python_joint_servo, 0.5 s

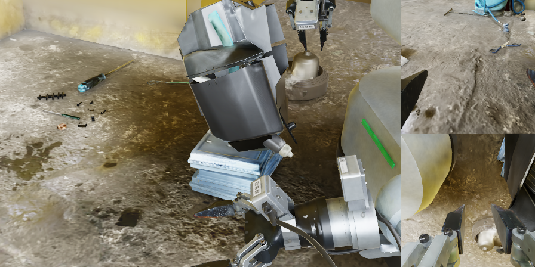R joints 58 79 -123 139 127 -39 19, 116 -205 328, -26 -29 -92, 94 -29 -17, 30. L joints 99 -69 -28 -101 -18 -13 2, 396 249 225, 95 -15 -27, -15 -99 4, 101. Camera 426 757 708, -7 -85 -52, -100 7 2
right.servo_j([1.015, 1.375, -2.155, 2.418, 2.209, -0.683, 0.330])
right.gripper.move(0.030)
left.servo_j([1.732, -1.210, -0.486, -1.755, -0.319, -0.219, 0.040])
left.gripper.move(0.101)

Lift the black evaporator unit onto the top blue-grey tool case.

finish()
